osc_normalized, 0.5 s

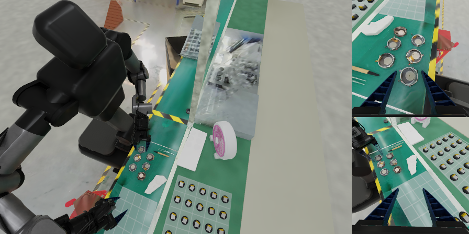R 284 -436 145, 32 56 -77, 87 -50 0, 65. L 203 -128 16, 18 -68 -71, -97 -26 0, 65. Camera 526 -336 962, -18 47 -86, 94 35 0

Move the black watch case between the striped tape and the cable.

[0.000, 0.000, 0.000, 0.000, 0.000, 0.000, -0.31, 0.058, 0.210, 0.207, 0.016, 0.012, 0.040, -0.30]
